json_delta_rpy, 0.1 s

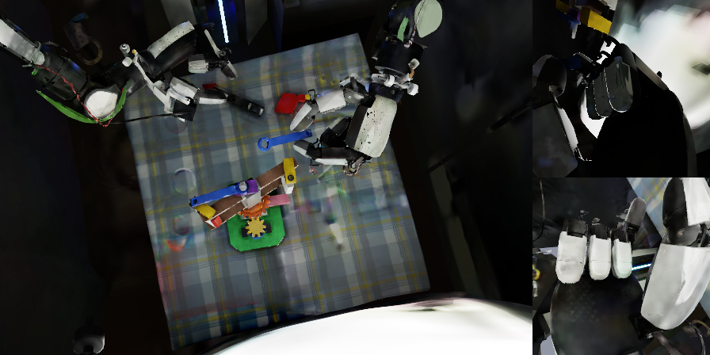R 282 -37 94, 32 52 -79, 77 -63 -11, 27, tips 39 102 72, 40 49 77, 22 77 8, 37 76 -6, 51 75 -20. L 447 49 253, 3 -98 18, 94 -4 -33, 10, tips 45 -86 65, 42 -48 67, 27 -70 9, 41 -69 -5, 55 -66 -17. Camera 666 -52 1104, -19 5 -98, 23 97 0

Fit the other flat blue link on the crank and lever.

{"right": {"position": {"x": -3.9, "y": -3.1, "z": -10.1}, "rotation": {"roll": -2.1, "pitch": -0.1, "yaw": 0.2}, "grip": 0.36}, "left": {"position": {"x": 5.4, "y": -5.1, "z": 1.4}, "rotation": {"roll": 2.4, "pitch": -2.1, "yaw": 0.5}, "grip": 0.00}}
